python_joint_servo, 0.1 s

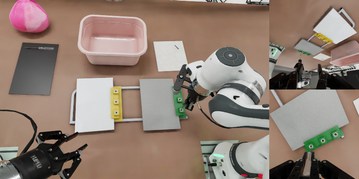R joints 49 -25 -10 -168 -7 140 -18, 236 -326 138, -5 -4 -100, 89 -46 -3, 10. L joints -75 -44 -14 -168 52 158 99, 65 97 318, 46 -58 -67, 78 62 0, 38. Camera 10 -9 859, 37 -11 -92, -4 -99 10
right.servo_j([0.850, -0.444, -0.177, -2.930, -0.118, 2.443, -0.307])
right.gripper.move(0.010)
left.servo_j([-1.313, -0.762, -0.244, -2.925, 0.903, 2.750, 1.730])
left.gripper.move(0.038)

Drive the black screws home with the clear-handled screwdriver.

right.servo_j([0.847, -0.461, -0.177, -2.942, -0.120, 2.430, -0.306])
right.gripper.move(0.000)
